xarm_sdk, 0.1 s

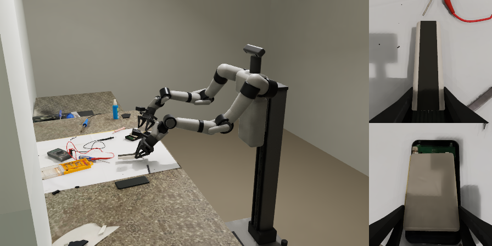R 609 -280 47, 52 35 -78, 53 -85 -2, 60. L 708 57 32, 70 -12 -71, -18 -98 -1, 31. Base. Camera 973 1691 807, -29 -89 -34, -95 30 0
right.set_servo_cartesian([609.2, -280.3, 47.0, -178.5, -39.1, 31.3])
right.set_gripper_position(566)
left.set_servo_cartesian([707.9, 56.5, 32.3, -178.9, -44.9, -11.0])
left.set_gripper_position(297)
base.move(0.0, 0.0, 0.0)

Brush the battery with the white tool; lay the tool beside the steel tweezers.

right.set_servo_cartesian([609.5, -280.9, 47.1, -178.7, -39.1, 31.3])
right.set_gripper_position(466)
left.set_servo_cartesian([708.9, 55.8, 34.7, -179.1, -45.3, -10.9])
left.set_gripper_position(197)
